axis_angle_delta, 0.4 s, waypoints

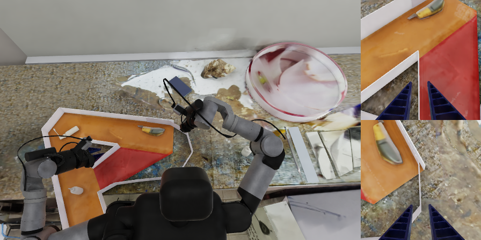R 438 -51 122, 27 34 -90, 79 -61 1, 27. L 315 370 113, 45 -54 -71, -76 -65 1, 27. Camera 9 -2 1078, 43 -3 -90, -5 -100 1

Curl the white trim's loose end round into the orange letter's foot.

right position: -0.1 -0.1 0.9; rotation: 0.71 -0.68 0.18 0.6; gripper: 2.8
left position: 0.1 0.3 0.8; rotation: 0.10 -0.93 0.37 0.5; gripper: 2.8
